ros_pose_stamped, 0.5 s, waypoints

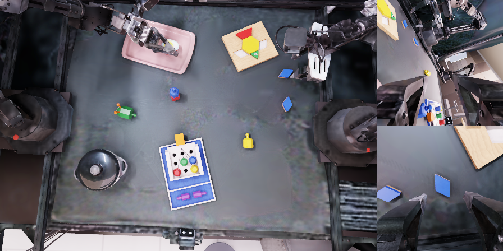R 187 -302 61, 4 26 -96, 100 -10 1, 51. L 191 58 125, -42 -91 1, -30 15 94, 37. Camera -104 4 708, 15 1 -99, 4 -100 0
right_pose: {position: {x: 0.1870, y: -0.3016, z: 0.0612}, orientation: {x: -0.733, y: -0.667, z: -0.103, w: 0.086}}
right_gripper: {position: 0.0507}
left_pose: {position: {x: 0.1914, y: 0.0583, z: 0.1246}, orientation: {x: 0.652, y: -0.266, z: -0.034, w: 0.709}}
left_gripper: {position: 0.0371}

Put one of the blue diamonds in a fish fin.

right_pose: {position: {x: 0.1847, y: -0.3022, z: 0.0438}, orientation: {x: -0.730, y: -0.671, z: -0.098, w: 0.085}}
right_gripper: {position: 0.0503}
left_pose: {position: {x: 0.1920, y: 0.0584, z: 0.1242}, orientation: {x: 0.653, y: -0.265, z: -0.036, w: 0.708}}
left_gripper: {position: 0.0379}
